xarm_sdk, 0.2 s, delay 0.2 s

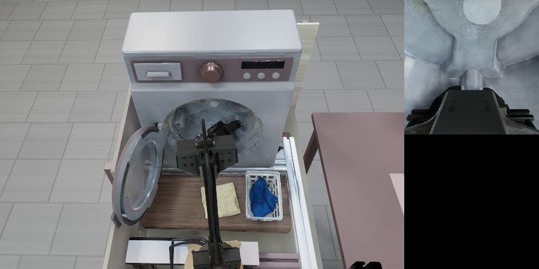R 394 -45 160, 78 -48 -40, 0 -64 77, 22. Camera -201 -3 927, 59 5 -80, 3 -100 -4
arm.set_servo_cartesian([393.8, -44.9, 159.9, 117.6, -29.7, 43.5])
arm.set_gripper_position(356)

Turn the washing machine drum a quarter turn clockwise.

arm.set_servo_cartesian([393.2, -24.6, 141.2, 135.6, -40.7, 33.4])
arm.set_gripper_position(260)
